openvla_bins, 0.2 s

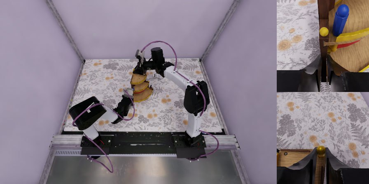R -27 -150 824, -93 -1 38, 21 -84 49, 16. L -51 27 908, 24 -70 67, 97 20 -14, 10. Camera 858, -2 -51 -86

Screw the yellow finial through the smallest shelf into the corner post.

130 128 129 127 139 147 0 129 128 128 128 128 130 0
